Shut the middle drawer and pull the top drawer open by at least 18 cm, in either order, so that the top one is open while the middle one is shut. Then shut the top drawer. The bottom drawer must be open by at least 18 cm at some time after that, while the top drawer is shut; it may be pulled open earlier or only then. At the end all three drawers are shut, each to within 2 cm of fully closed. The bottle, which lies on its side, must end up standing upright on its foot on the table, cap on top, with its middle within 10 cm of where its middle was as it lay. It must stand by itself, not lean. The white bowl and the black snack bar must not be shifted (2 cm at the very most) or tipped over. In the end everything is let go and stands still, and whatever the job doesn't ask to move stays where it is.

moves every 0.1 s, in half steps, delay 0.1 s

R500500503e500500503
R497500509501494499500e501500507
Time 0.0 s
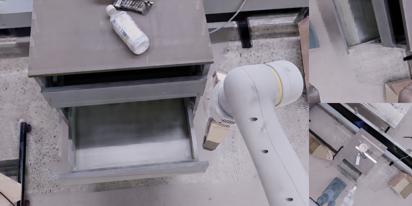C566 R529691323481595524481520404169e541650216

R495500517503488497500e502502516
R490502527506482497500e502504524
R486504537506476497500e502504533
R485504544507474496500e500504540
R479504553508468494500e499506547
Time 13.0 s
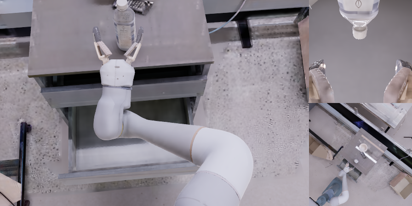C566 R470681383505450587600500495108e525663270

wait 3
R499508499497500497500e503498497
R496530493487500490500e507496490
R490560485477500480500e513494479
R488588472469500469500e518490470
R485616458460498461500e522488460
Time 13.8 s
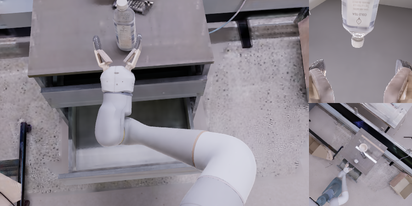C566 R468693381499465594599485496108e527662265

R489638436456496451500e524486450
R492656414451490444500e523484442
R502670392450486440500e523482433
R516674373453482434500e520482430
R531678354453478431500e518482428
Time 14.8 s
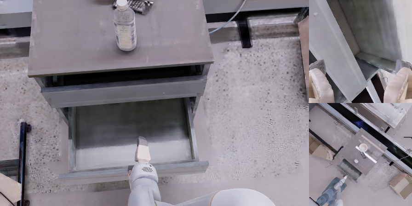C566 R484780314485563576521426564108e534654235

R588582379471480461500e494490446
R578560403477484466500e494492455
R560540430484488476500e495494468
R536520460491494489500e496496479
R514506486e498498490
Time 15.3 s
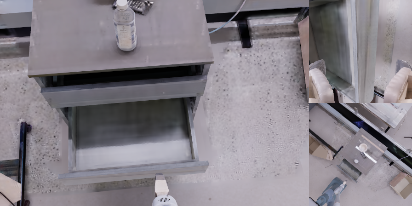C566 R501795292494579562493438578108e533652225

hold
hold
hold
hold
R499530504500500500460
R499560507500500500460
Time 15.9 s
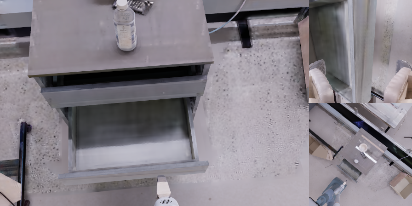C566 R502796293495578563494437577094e533655231

R494570500494498500468
R494572500494498500487
R497576506
R497574500
R497574500
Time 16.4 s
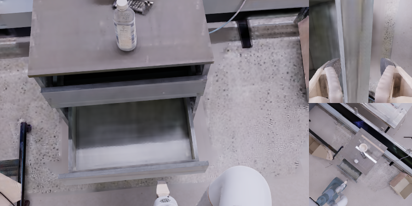C566 R501813295495578562493437578062e537669261

R499574504
R497570500
R496560518
R495552542
R496536538
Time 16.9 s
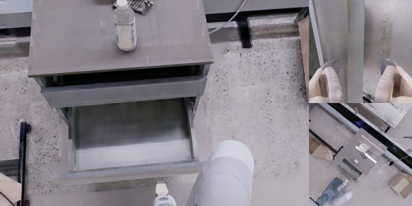C566 R500827301494578562493438578062e535685283

R497524525
R497518525
R499514527
R499508527
R499504530
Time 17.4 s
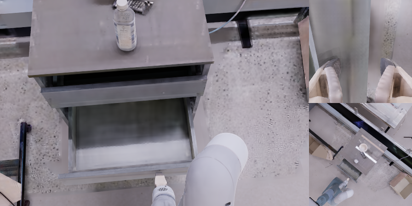C566 R500831308495579561493439579062e532688289

R498502534
R495496548
R495496554
R494496567
R492496576
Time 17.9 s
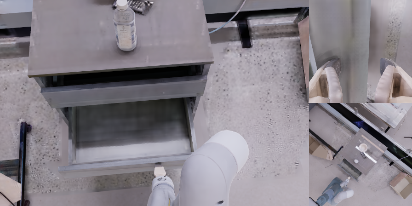C566 R499832318495580560493440579061e530686290

R495494554
R495494551
R495498562
R494496572
R492494576
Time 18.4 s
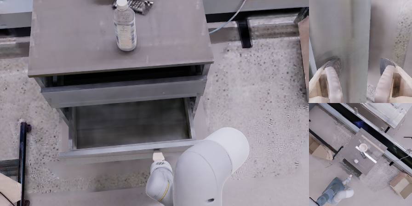C566 R497831333495579561493439579061e527685291

R492498574
R492498571
R492498571
R492500574
R494500569
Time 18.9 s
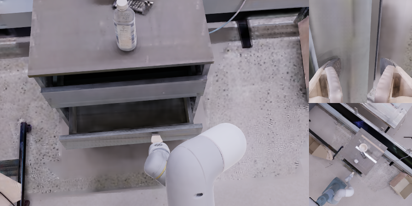C566 R496831349494579561493439579061e524685294

R494500569
R494500572
R494500569
R495500551
R498500537
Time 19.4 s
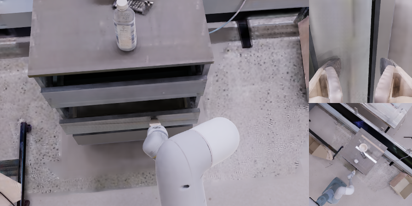C566 R494831365494579561493439579061e520687298

R497500525
R499502518
R499498507
R501492499
R503470489
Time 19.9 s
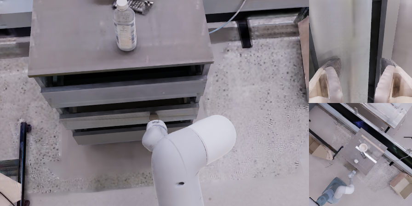C566 R494831370495579561493439579061e517685297

R501448482
R497414486
R497390492
R499376501
R497374506
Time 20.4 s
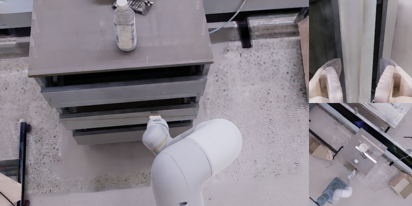C566 R495811365495580560493440580061e516671285

R493374507
R493374507
R490374507
R489376506
R485376507
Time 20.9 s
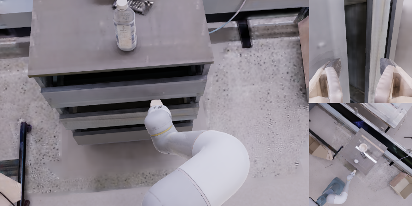C566 R496781366496580560493440580061e514654265

R483376506
R485398510
R490418516
R496450521
R499472527
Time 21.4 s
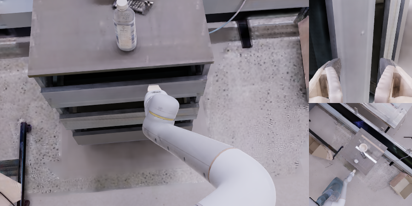C566 R494759368495579561492439579061e520649252

R500494534
R502508538
R502524541
R502534541
R503552540
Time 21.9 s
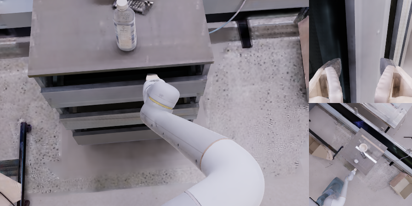C566 R492759377494578562493438578061e514650258

R503562540
R506546520
R507524501
R508508489
R504504482
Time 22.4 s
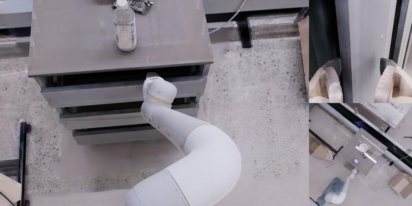C566 R493768382495579561493438579061e506653267

R503500475
R504500467
R507502456
R507502450
R508502438
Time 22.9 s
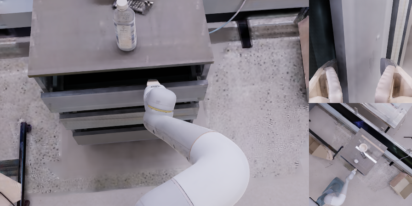C566 R493768374495579562493438578062e512651260

R509502428
R506502428
R508502429
R508502426
R506500428
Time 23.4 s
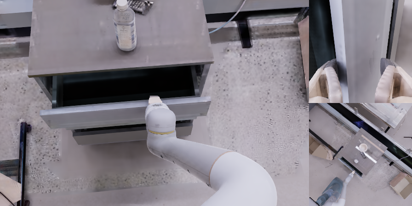C566 R495768358495579561493438578062e523649249

R508500429
R508500429
R506500433
R504500459
R504500467
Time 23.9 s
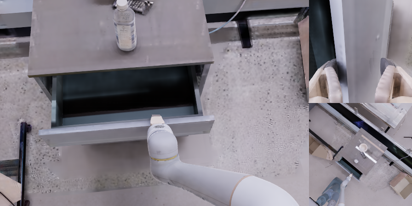C566 R496768340495579561493439579062e536651236

R505500466
R507502467
R507502473
R505502477
R505502483
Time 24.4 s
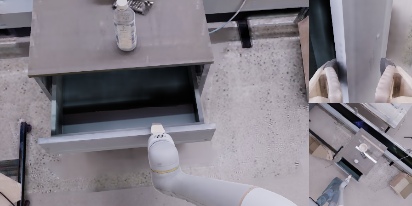C566 R497768334494579561493438578062e541652231

R506502486
R504502487
R506502489
R506502489
R506502489
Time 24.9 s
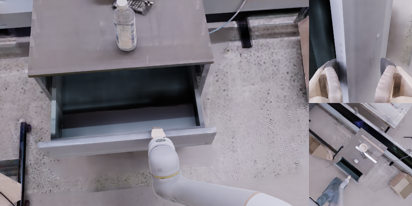C566 R497768331494579561493438578062e542652228

R504502490
R504502496
R504502499
R504502499
R504502499
R504502499
R504502499
R504502499
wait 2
R502500513
R499500527
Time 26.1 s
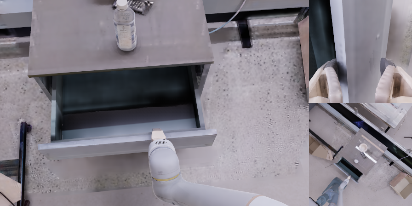C566 R498768330495579561493439579062e542652228

R492498534
R488498533
R488498533
R488498535
R485498552
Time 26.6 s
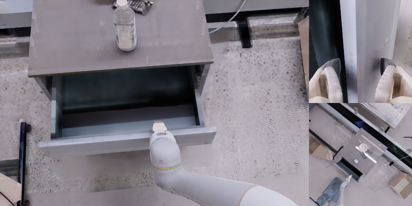C566 R498768338495579561494439579062e537651234

R482498569
R484498571
R484498571
R482498575
R484500574
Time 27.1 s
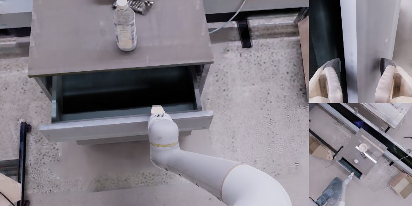C566 R497768353495579561493439579062e528649245

R484500574
R484500574
R484500571
R485500572
R484500577
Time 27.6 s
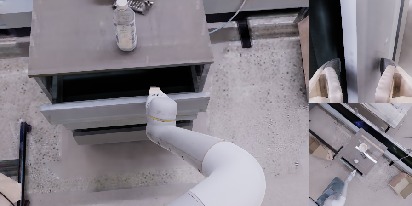C566 R495768370495579561493439579062e516651258

R485500572
R486500554
R489500540
R492498528
R493498521
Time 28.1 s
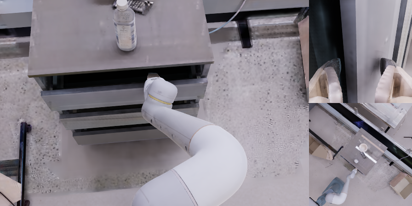C566 R493768383495579561493439579062e509653267

R494494509
R494488497
R495462470
R498438448
R495438451
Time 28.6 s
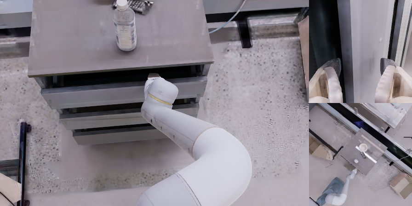C566 R495765379496580560493440580062e512653264

R491454460
R493480462
R493494462
R494520469
R494538477
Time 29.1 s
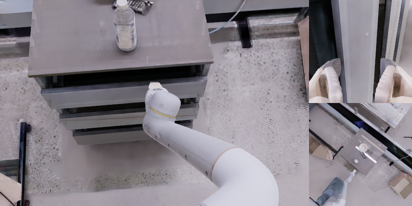C566 R495761367495579561494439579062e521650253

R493558490
R493570499
R494576500
R496554499
R497556500
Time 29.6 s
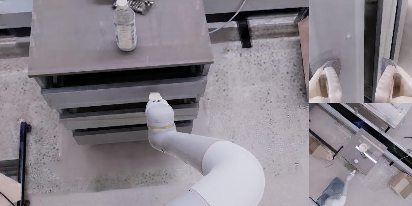C566 R495776365495579561494438579062e517652261

R494566503
R494578500
R500556500
R500556500
R496564504
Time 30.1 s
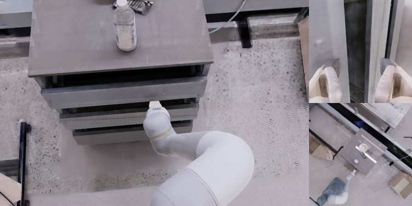C566 R495790366495579562493438578062e517659271

R497576500
R500556500
R499556501
R494564503
R494578500
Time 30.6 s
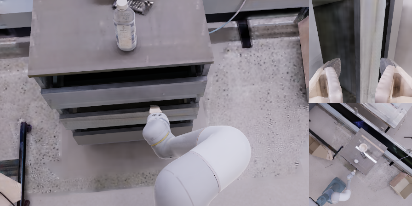C566 R495806366495579562493438578062e519668281

R497556500
R497556500
R494564503
R494578500
R494558500
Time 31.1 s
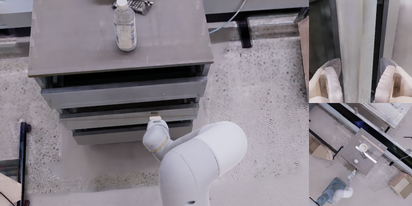C566 R495822366495579562493438578062e522680291

R494558500
R494566503
R494578500
R496556499
R494556500
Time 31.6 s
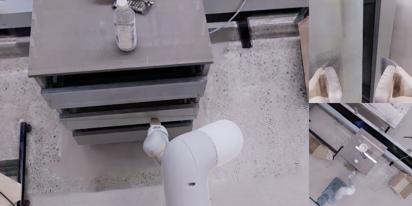C566 R495836366495579561493438579062e524692299

R493566504
R494578500
R496556499
R496556499
R493566504
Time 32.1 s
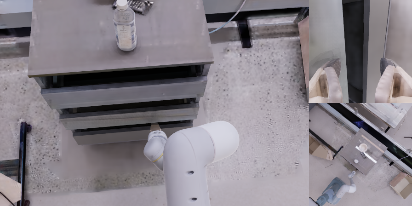C566 R495851366495579562493438578062e525707306

R493580499
R496558499
R494554511
R492558528
R493544518
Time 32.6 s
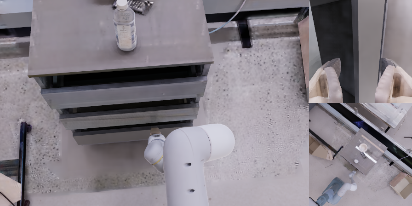C566 R495866368495579561494438578062e524720311

R492542526
R491546547
R489544537
R490546535
R491556541
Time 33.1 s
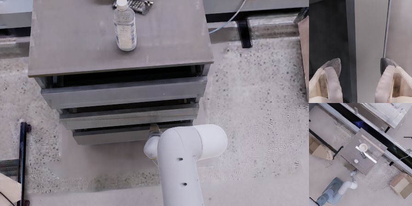C566 R494876376495579561494439579062e521730315

R490540527
R492538520
R492544531
R492536517
R494520500
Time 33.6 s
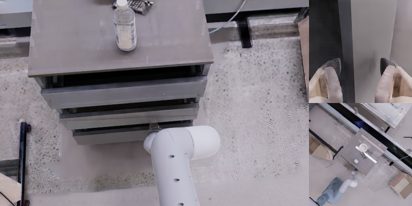C566 R493887383495579561494439579062e518740317

R497506492
R497502486
R497500477
R497502466
R498502456
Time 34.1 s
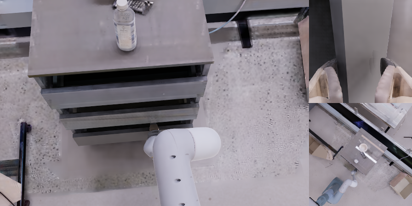C566 R494887378495579562493438578062e520742317

R500502452
R501502439
R501504431
R501504425
R502504424
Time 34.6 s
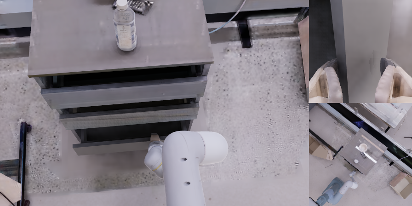C566 R495887365496578562493438578062e526741314

R501504422
R502506424
R502506424
R502506424
R501506428
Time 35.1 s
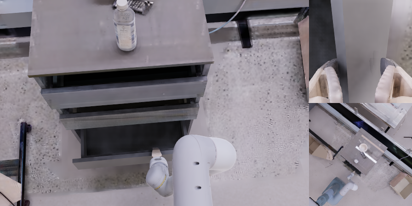C566 R497886345495578562493438578062e533743311

R500508452
R500508460
R498506462
R498506459
R498508465
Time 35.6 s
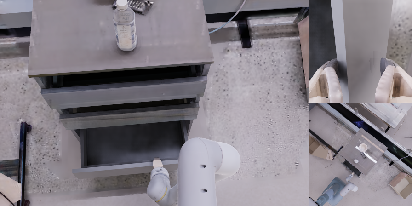C566 R498886335495578562493438578062e537745309

R497508472
R497506477
R496506479
R496508482
R497508483
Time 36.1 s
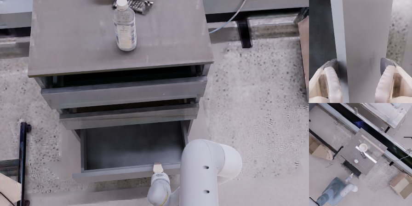C566 R498886331495578562493438578062e539746308

R497506483
R496506482
R496508484
R496508490
R494506492
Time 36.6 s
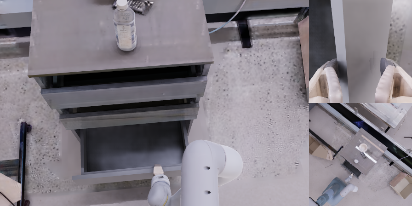C566 R498886329495578562493438578062e539747307

R494506492
R494506492
R496506493
R496506493
R496506493
R496506493
R496506493
R496506493
R496506493
R496506493
R496506493
R494498511
R493490530
R492490540
R496488547
R496492544
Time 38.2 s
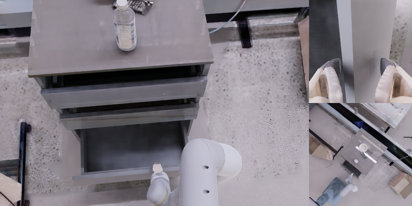C566 R497887332495580560493440579062e538745308

R498492545
R495490557
R495488568
R494488581
R492488591
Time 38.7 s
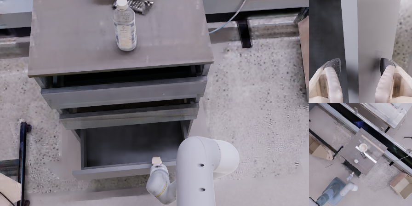C566 R496887341494580559493440580062e535743310

R494486567
R495486565
R494490575
R494488584
R492484591507500499500
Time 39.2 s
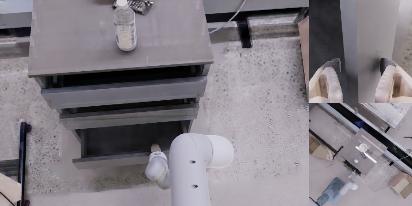C566 R495887355494580559493441580062e529741313

R491486589
R492486585
R492488585
R491488586
R492488582
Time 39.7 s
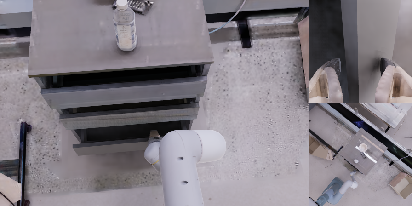C566 R493887375495580560494440580062e522741316

R494488564
R495490548
R495490537
R496490530
R497484517
